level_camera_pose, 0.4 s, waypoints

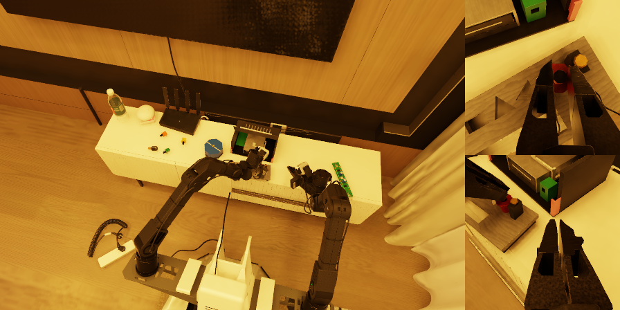R 267 1195 628, -51 31 80, 84 1 54, 0. L 145 1253 680, 43 69 59, 80 1 -60, 9. Camera 1320, 1 86 51, 100 -1 0
R567799407449531580584501554000 L536813420543569559580501440009

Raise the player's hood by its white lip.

R567799407448531580584500554000 L536815421541570559581502441000
